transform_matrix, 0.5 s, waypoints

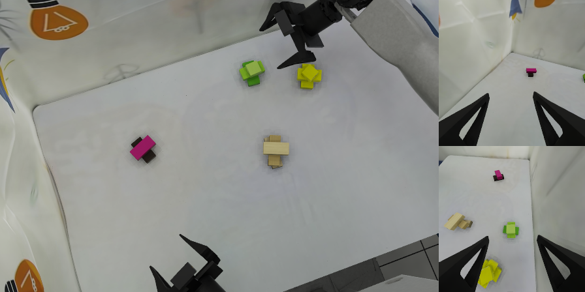R 646 -69 126, -3 76 -65, 100 5 1, 89. L 310 286 171, 84 40 -37, 43 -90 0, 80. Camera 295 185 1251, 17 -6 -98, -35 -94 0
right matrix: -0.038 0.999 -0.032 0.646 0.648 0.049 0.760 -0.069 0.761 0.008 -0.649 0.126; gripper: 0.089
left matrix: 0.333 0.426 0.841 0.310 0.155 -0.905 0.397 0.286 0.930 -0.002 -0.368 0.171; gripper: 0.080

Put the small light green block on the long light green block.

done
